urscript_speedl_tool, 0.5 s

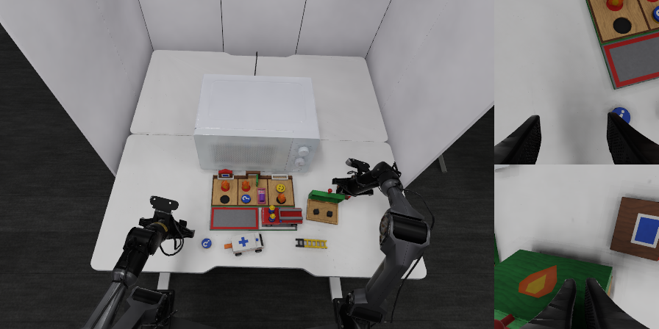R 379 986 490, -33 93 17, 93 35 -11, 9. L -205 881 324, 12 85 52, 97 0 -24, 50. Camera 1073, 2 85 52, 100 -2 0

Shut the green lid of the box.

speedl(in_tool([-0.086, 0.008, 0.023, 0.00, 0.00, 0.00]), a=5) # right
rq_move(232) # right
speedl(in_tool([0.000, 0.000, 0.000, 0.00, 0.00, 0.00]), a=5) # left
rq_move(128) # left
